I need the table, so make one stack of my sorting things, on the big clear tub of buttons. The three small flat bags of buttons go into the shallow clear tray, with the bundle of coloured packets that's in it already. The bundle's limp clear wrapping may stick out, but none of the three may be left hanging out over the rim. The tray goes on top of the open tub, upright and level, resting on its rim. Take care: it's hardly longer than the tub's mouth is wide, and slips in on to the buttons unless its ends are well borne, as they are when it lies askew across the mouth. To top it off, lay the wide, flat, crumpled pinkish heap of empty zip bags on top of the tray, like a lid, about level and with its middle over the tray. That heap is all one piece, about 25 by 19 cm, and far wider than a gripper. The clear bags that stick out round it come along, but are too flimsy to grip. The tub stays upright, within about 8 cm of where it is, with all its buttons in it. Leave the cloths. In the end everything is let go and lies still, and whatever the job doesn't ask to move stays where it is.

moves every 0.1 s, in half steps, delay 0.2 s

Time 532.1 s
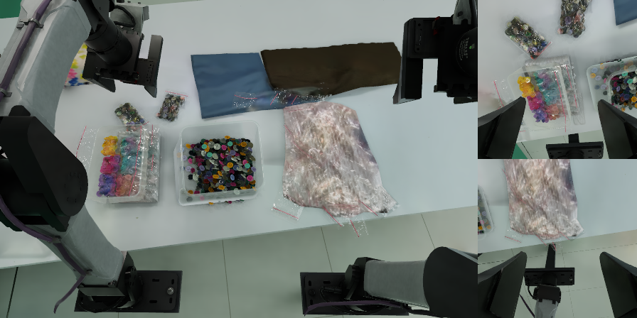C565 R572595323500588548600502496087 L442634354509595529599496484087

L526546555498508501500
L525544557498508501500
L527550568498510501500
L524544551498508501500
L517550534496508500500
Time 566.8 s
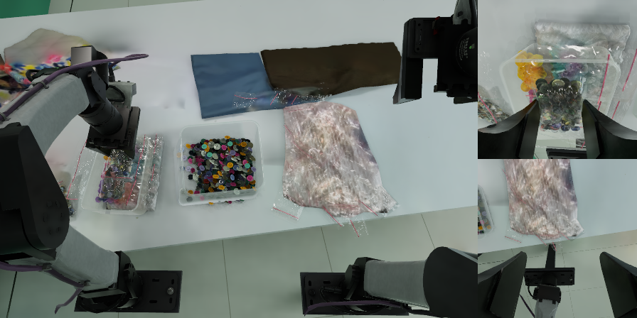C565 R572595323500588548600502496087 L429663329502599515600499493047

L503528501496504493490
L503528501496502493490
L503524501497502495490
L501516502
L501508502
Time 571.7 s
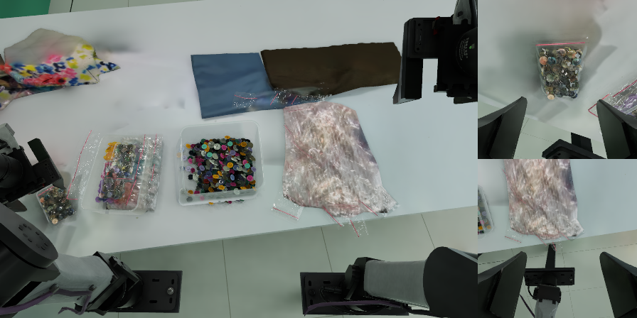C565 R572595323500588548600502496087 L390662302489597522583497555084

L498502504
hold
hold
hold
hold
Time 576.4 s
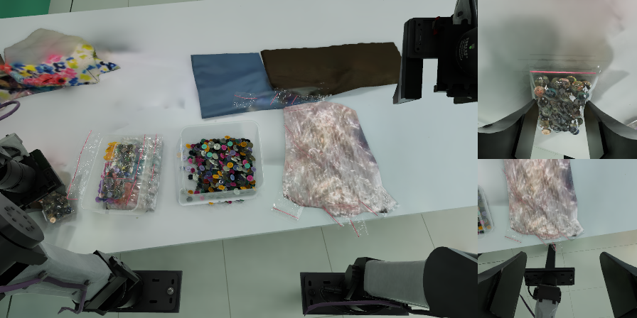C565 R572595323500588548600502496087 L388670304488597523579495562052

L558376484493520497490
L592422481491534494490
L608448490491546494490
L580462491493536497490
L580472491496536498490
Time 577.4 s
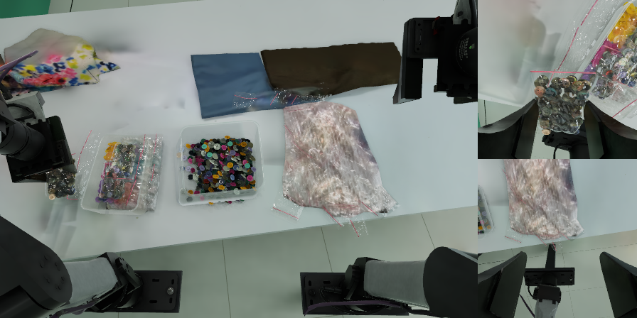C565 R572595323500588548600502496087 L406648311494596526594497533052

L579480494500538496490
L582480494499540498490
L568482492499534498490
L565494489499532498490
L555506486499528498490
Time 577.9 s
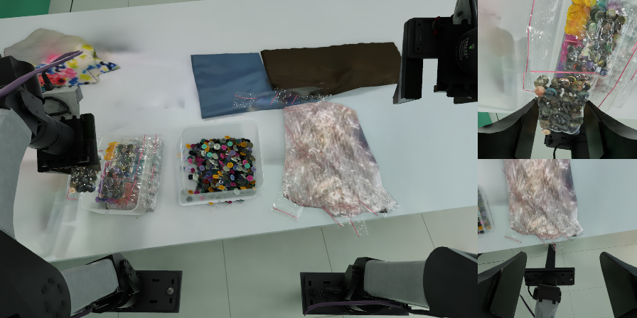C565 R572595323500588548600502496087 L419648314500596527599497511052

L542528487499522498490
L529538493503516498490
L511532502509508499490
L505524511512506500490
L504514517513506501490
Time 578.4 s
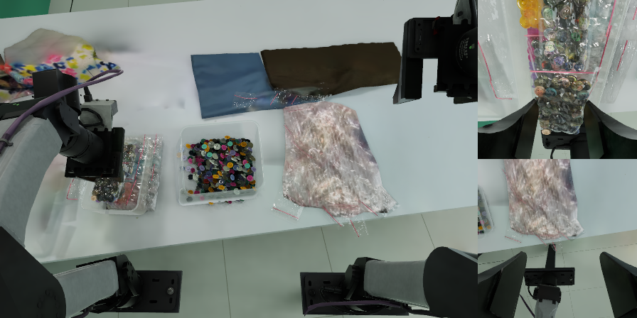C565 R572595323500588548600502496087 L428656311504598520600496498052

L504512517512506500490
L504508514510506501490
L504506514507506500490
L505504511506506498490
L504506509506506498490
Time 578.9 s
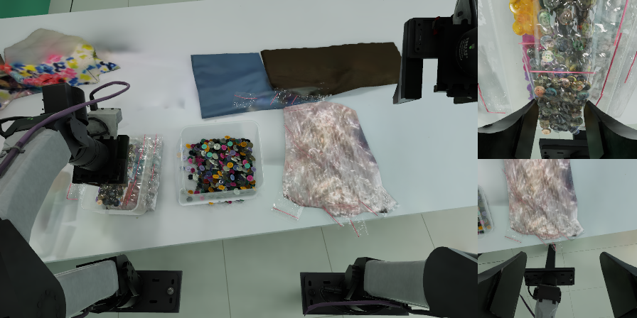C565 R572595323500588548600502496087 L428662311504597523600497498052

L506508506504506500490
L507512503503506498490
L507508503
L507506503
L506502501
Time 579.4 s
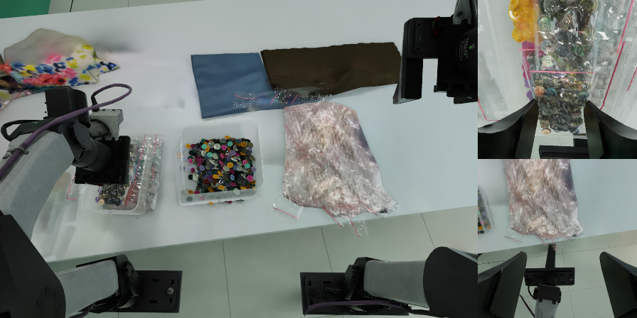C565 R572595323500588548600502496087 L427664312504597525600497498052

L506502498
L506502498
L505502497
L505502497
L507502496
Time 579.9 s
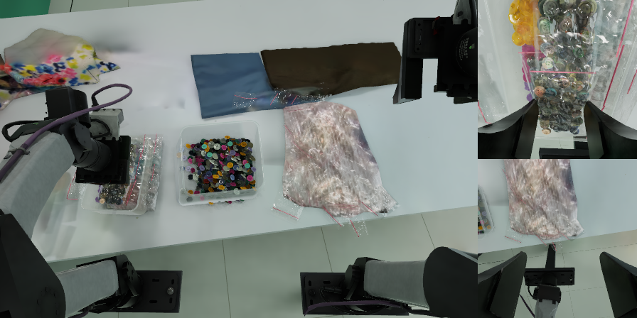C565 R572595323500588548600502496087 L427665313504596526600497497052

L507502496
L506502494
L506500494
L506500494
L504500495
L504500495
L504500495497500499514
L504500495497500499512
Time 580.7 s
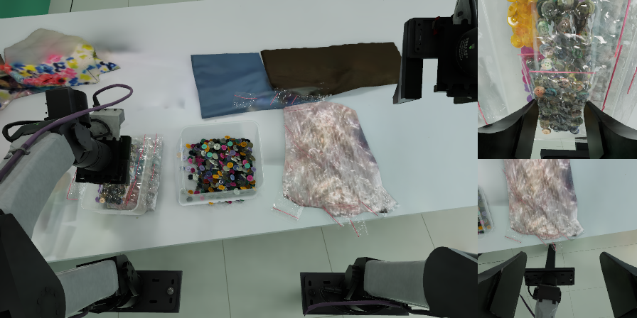C565 R572595323500588548600502496087 L428665313504596526600497496052

L504500495497500499511
L495494503
L493490507
L494490506
L494468506
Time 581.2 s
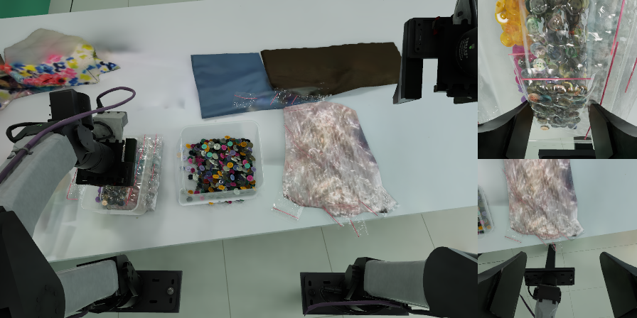C565 R572595323500588548600502496087 L429666312506597525600495495063

L494444506
L488408510
L484380513505498504500
L460408519503500493482
L441448519498502482482
L435488514492504477489
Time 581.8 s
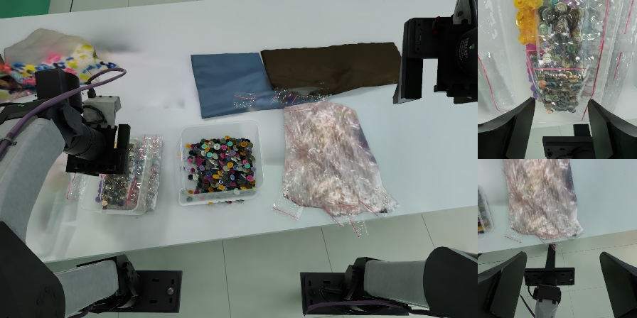C565 R572595323500588548600502496087 L428654316506596526600495495060

L448510515491510475486
L463510519498514478486
L469502522502512482492
L473500520503510486500
L478498517502508489500
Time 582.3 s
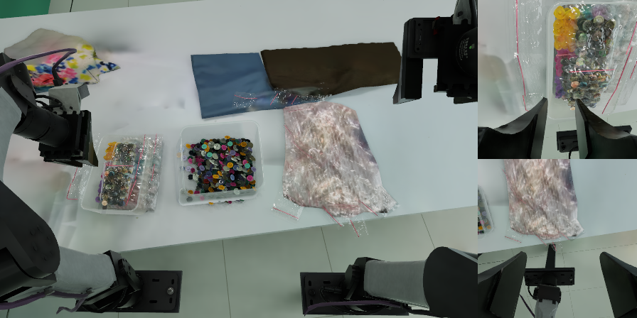C565 R572595323500588548600502496087 L416653319518596522598483497033

L488502510502508492500
L493506507501506494500
L497510502
L495514503
L495516503
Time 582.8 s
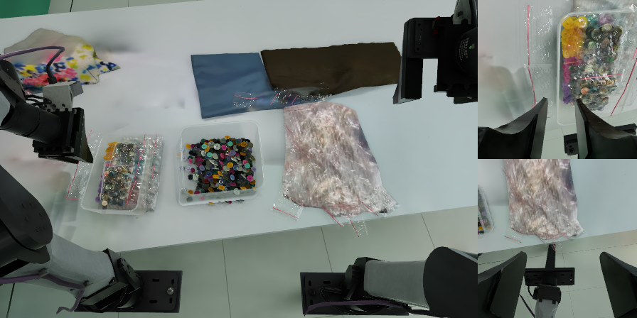C565 R572595323500588548600502496087 L413654322523595521597478493033

L493518504
L492516503
L493514504
L493512504
L493512504
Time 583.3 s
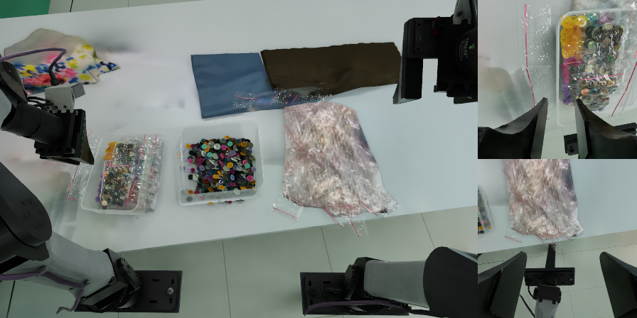C565 R572595323500588548600502496087 L413655321524595520597477493033

L493512504
L495512503
L495508503
L496504505
L496500505
hold
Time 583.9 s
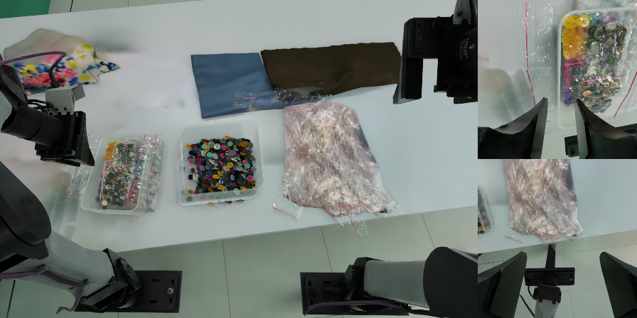C565 R572595323500588548600502496087 L413657321525595520597476492033

hold
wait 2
L502512499500498500494
L502526499500498500494
L504536500
L506536501
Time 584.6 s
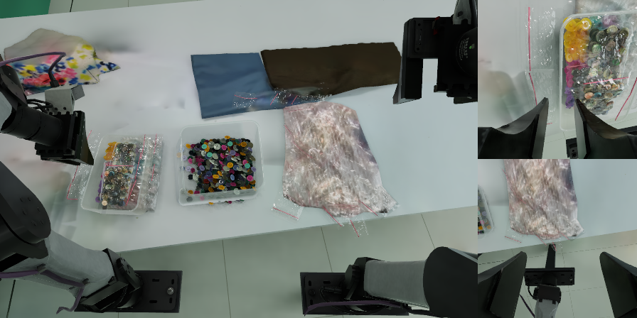C565 R572595323500588548600502496087 L412658322525595521597476492029

L505530504
L503522505
L503518505
L503518505
L507520503
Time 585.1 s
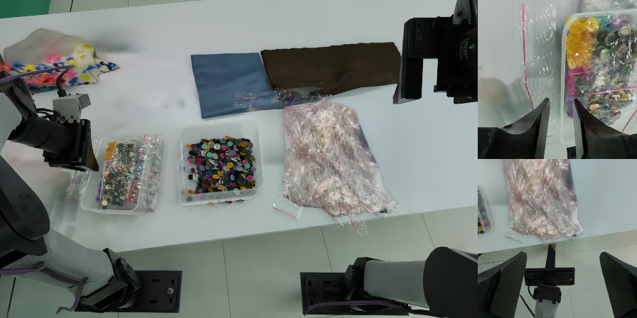C565 R572595323500588548600502496087 L413664321525595521597476492027

L508520502
L507516503
L507508503
L505504504
L507502503
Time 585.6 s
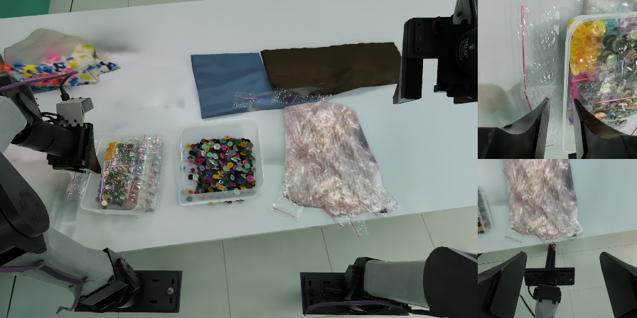C565 R572595323500588548600502496087 L413667321525594522597477492027

L507502500
L507502500
L507502500
L506502498
hold
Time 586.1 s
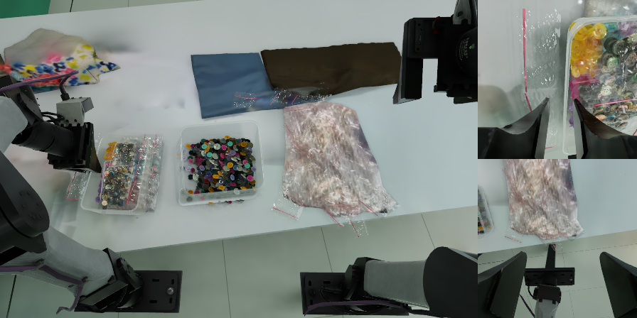C565 R572595323500588548600502496087 L413667321525594522597477493027

hold
hold
hold
L498498501501502502473
L498498501501502502473
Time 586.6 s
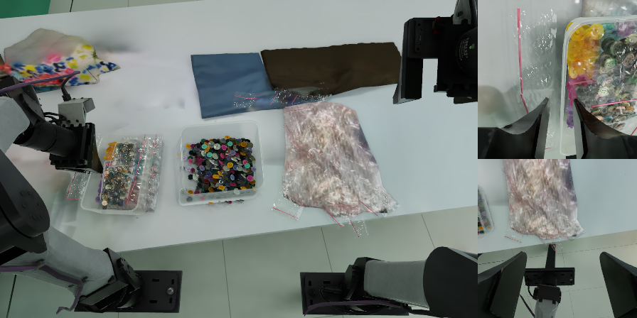C565 R572595323500588548600502496087 L414668321525594521597476493027

L498498501501502502488
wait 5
L498476501
L497454499
L497420502
L497386502
L502364499
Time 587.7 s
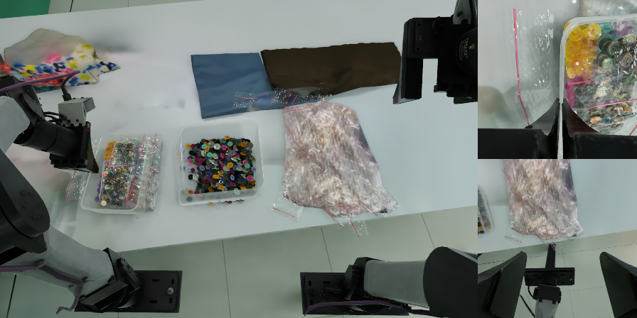C565 R572595323500588548600502496087 L413667322525595521597476493002

L510356489
L525364476497498495499
L537374469493496493499
L566406462492482491499
L589432461492468491499
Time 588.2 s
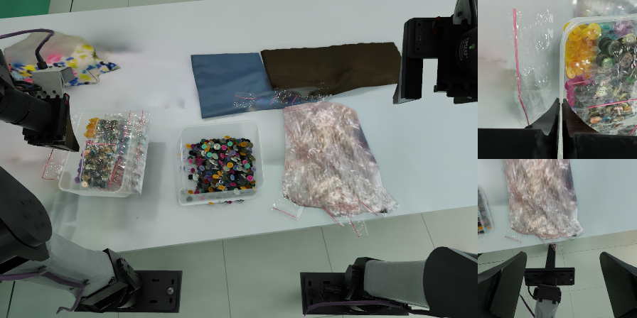C565 R572595323500588548600502496087 L411646326521594525598480492002

L576456463495468492499
L580472465495462492499
L578484469493454493499
L567488475494458494499
L575484487501456494499
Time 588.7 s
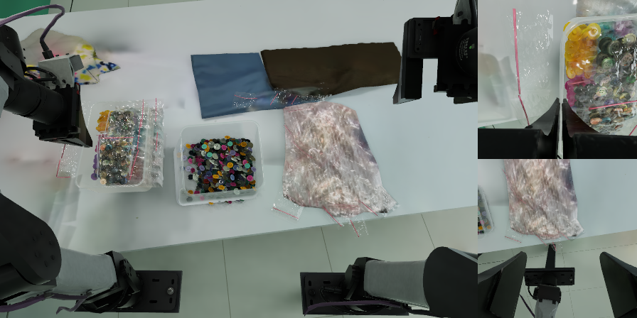C565 R572595323500588548600502496087 L424638322520595526598479503002

L574482493505450497499
L563484498506454498499
L568482502509452499499
L568484506509448499499
L559484507509454499499
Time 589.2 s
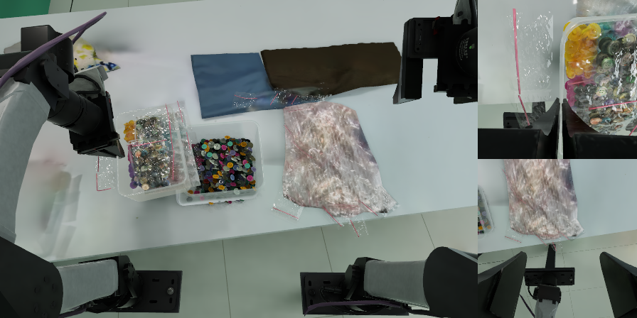C565 R572595323500588548600502496087 L440639317516596524595478523002

L564482506511452498499
L566482510512446500499
L556484509513452499499
L564482511512450497499
L567482511514446496499
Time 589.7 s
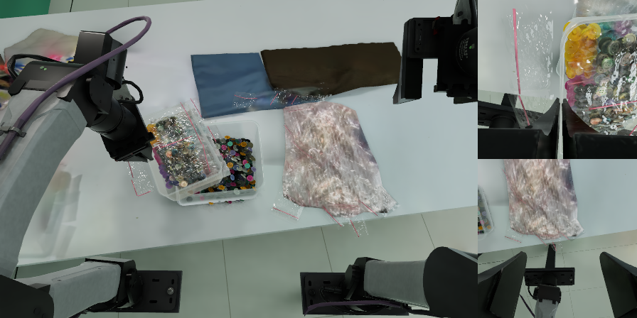C565 R572595323500588548600502496087 L455639315509596525589481542002

L556482514513450499499
L563482512512450497499
L556484516512448497499
L548484519511452498499
L541488519511460498499
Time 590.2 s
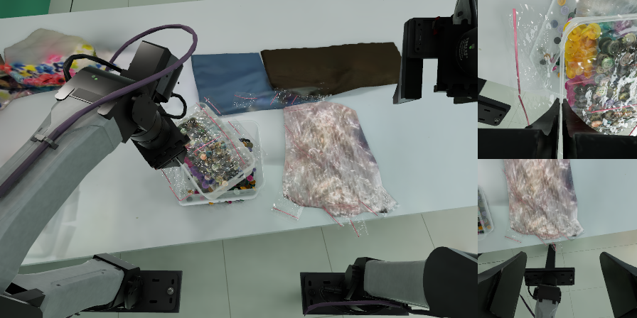C565 R572595323500588548600502496087 L469640313503596528578480559002

L530488521511462498499
L516484521511472498499
L510490522511478498499
L502496522511484498499
L502502522512488500499
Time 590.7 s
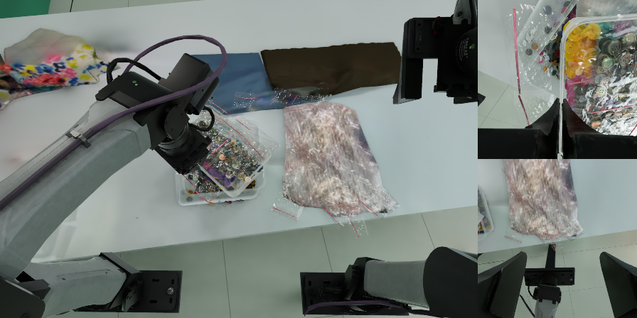C565 R572595323500588548600502496087 L477642312498596528568481571002

L503502519511492498499
L503504519511494498499
L502504522511494498499
L504506524511494498499
L504508524511494498499
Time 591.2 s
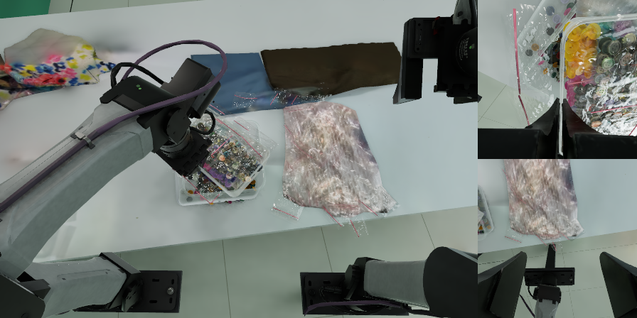C565 R572595323500588548600502496087 L477644312496596528565481573002

L504502524512494497499
L504500521511494498499
L502496518509494499499
L500496514507494500499
L500496514507494500499
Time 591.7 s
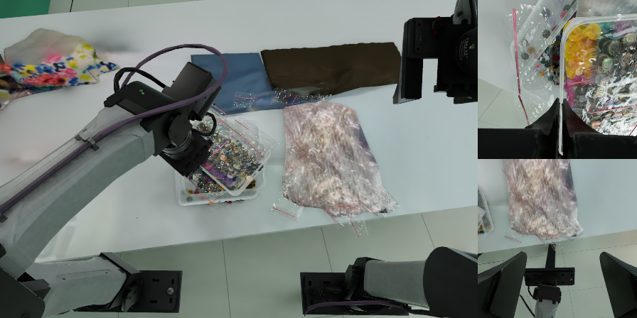C565 R572595323500588548600502496087 L477646313497595530565479573002

L500494514507494500499
L499494513507494500499
L500494512506496498499
L502494511
L502496506
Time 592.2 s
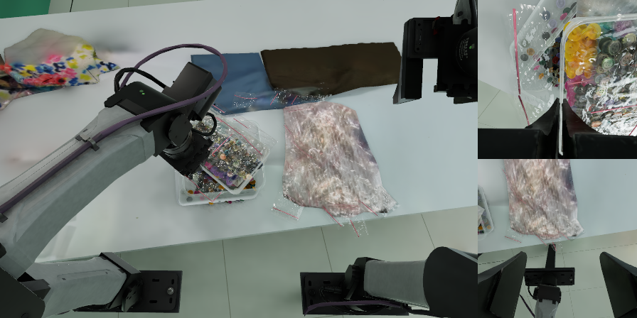C565 R572595323500588548600502496087 L477646314496595531564479574002

L500496504
L499496503
hold
hold
L500502500
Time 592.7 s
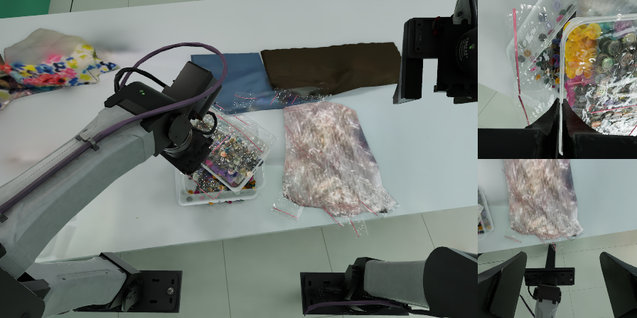C565 R572595323500588548600502496087 L477646315497595532563477574002

L502508499
L502508499500500500521
L502504499500500500521
L502500499500500500516
L498502494
L496502491
L495502489
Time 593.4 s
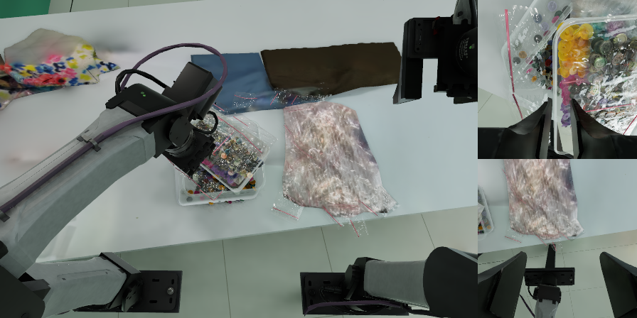C565 R572595323500588548600502496087 L478647316498594534562475574022

R499510503499500503500 L496478483
R499520506497500507500 L498454475
R499538510496500512500 L501426468
R498550518496500517500 L499408462
R499536517500500512500 L494432466
R498538523503500515500 L508454476495508503506
R497546528502500518500 L524472485491520504506
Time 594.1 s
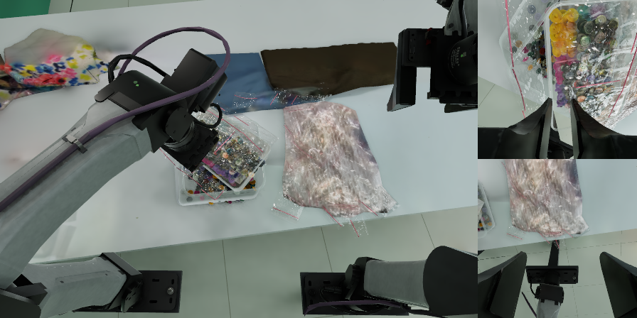C565 R572601322496590543600507495087 L481636315500593537563471572022

R499560527500500522500 L550480501493532500512
R497560528500500522500 L569490515494540499509
R495548529503500519500 L563504512492540498506
R496550531501500521500 L570504517494542494510
R496554531500500522500 L581496526498546489509
